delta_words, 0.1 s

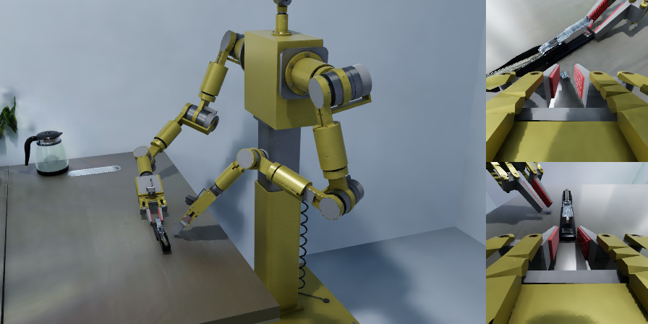R -302 855 1756, 27 40 -88, -96 0 -29, 28. L -213 843 1670, -65 75 13, 28 7 96, 23. Base. Camera 872, 0 34 94, 100 0 0

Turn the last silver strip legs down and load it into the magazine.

R right 0 tipaway 0 close 12 L away 1 tipnear 2 cw 8 tipright 2 open 1 B500500500
